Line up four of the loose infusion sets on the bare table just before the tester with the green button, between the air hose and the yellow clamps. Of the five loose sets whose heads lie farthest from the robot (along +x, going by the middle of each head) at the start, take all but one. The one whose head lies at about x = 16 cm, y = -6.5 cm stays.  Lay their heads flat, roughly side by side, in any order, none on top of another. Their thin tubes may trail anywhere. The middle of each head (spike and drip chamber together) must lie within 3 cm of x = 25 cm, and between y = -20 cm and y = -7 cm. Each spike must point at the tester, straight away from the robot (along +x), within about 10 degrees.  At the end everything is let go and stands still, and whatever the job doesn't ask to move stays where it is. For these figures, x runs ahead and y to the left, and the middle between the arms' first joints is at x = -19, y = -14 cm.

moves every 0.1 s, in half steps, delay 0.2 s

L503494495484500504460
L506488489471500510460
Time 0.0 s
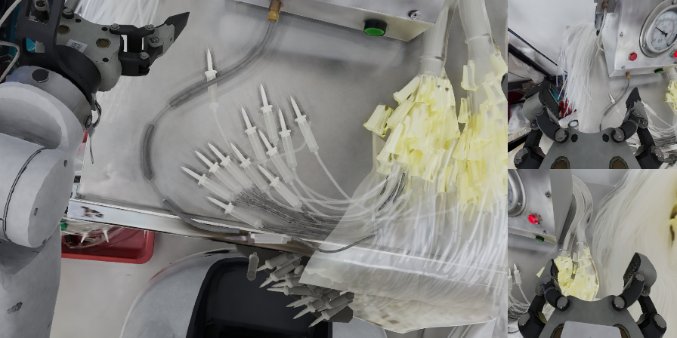C587 R582657287498559580600499504121e578650166 L468649305526556579595497470121e436646189

L512470496471502510460
L510472497471502510460
L510474497471502510460e255366656
L495484493469504521460e277316659
L489488492465500523471e362306644
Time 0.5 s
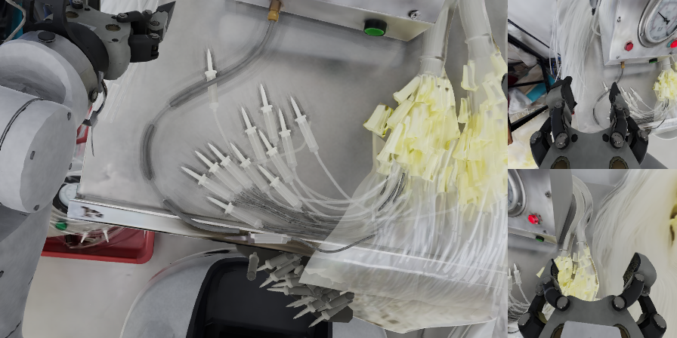C587 R582657287498559580600499504121e578650166 L472645302524577559595493471047e424636210

L486482498469500523485
L501480496470500519495
L505480495470498515500
L507484495470496515500
L509486495470494515500
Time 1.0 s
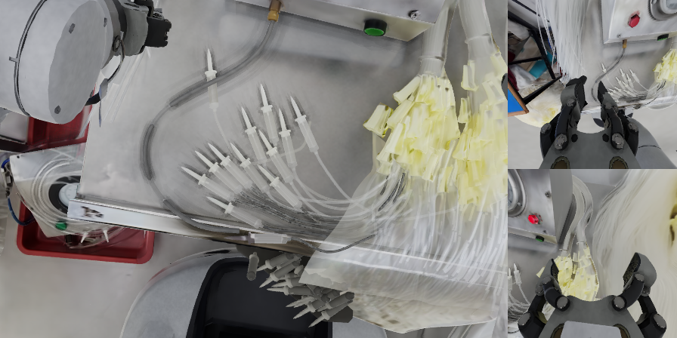C587 R582657287498559580600499504121e578650166 L473643297511595529596497472018e401599239

L519492489470494513500
L524496486471492510500
L535510479473486510500
L546522473473480510500
L550536470483480505500
